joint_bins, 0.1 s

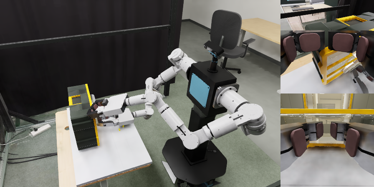R joints 137 -70 -7 73 -51 -71 -58, 796 -237 73, 100 0 5, 0 -100 -2, 28. L joints -149 -102 145 -77 -6 60 -39, 861 -78 324, 80 -47 -37, -52 -86 -2, 0. Torso joints 48. Base. Camera 894 1022 1174, -28 -78 -56, -94 34 0

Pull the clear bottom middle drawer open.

128 129 129 130 130 129 126 94 128 128 128 128 128 128 128 0 128 128 128 128
